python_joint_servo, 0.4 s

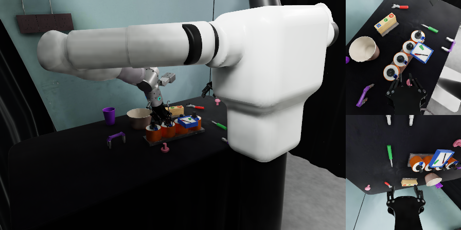R joints 111 60 -125 -117 -38 -18 44, 435 -175 167, 45 17 -88, -9 98 15, 71. L joints -93 56 115 -120 -85 38 13, 373 112 109, 31 -39 -87, -81 -59 -3, 28. Camera -438 532 525, 80 -46 -39, -50 -87 -1
right.servo_j([1.930, 1.050, -2.188, -2.049, -0.661, -0.307, 0.775])
right.gripper.move(0.071)
left.servo_j([-1.622, 0.978, 2.000, -2.099, -1.476, 0.663, 0.227])
left.gripper.move(0.028)

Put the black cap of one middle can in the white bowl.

right.gripper.move(0.072)
left.servo_j([-1.566, 0.964, 1.948, -2.077, -1.518, 0.510, 0.306])
left.gripper.move(0.029)
